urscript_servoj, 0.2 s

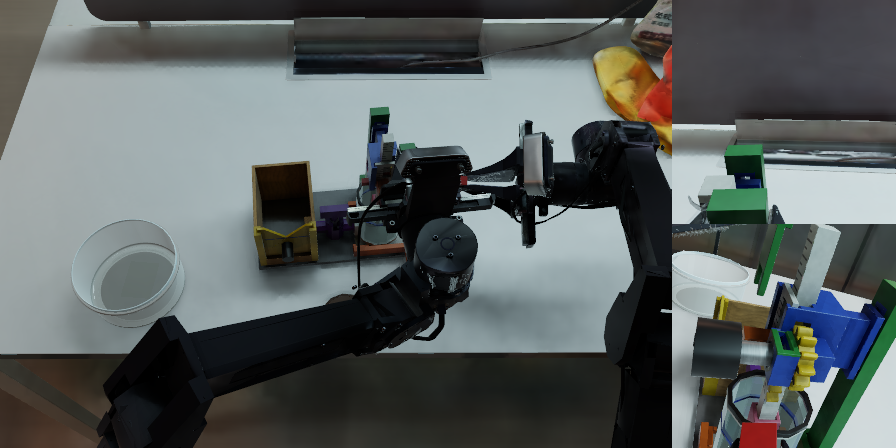R joints -5 137 125 -83 -84 -112, 472 -153 181, 3 99 -12, 97 0 25, 12. L joints -56 126 98 32 -67 5, 451 -63 258, 98 20 -1, 19 -98 -3, 18. Camera -4 -5 852, 51 4 -86, 6 -100 0
servoj([-0.0798, 2.3931, 2.1826, -1.4526, -1.4650, -1.9521]) # right
rq_move(220) # right
servoj([-0.9749, 2.1962, 1.7031, 0.5569, -1.1646, 0.0908]) # left
rq_move(201) # left

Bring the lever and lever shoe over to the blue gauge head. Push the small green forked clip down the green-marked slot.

servoj([-0.0806, 2.3963, 2.1868, -1.4640, -1.4735, -1.9639]) # right
rq_move(255) # right
servoj([-0.9633, 2.2256, 1.7368, 0.5992, -1.1349, 0.1157]) # left
rq_move(255) # left
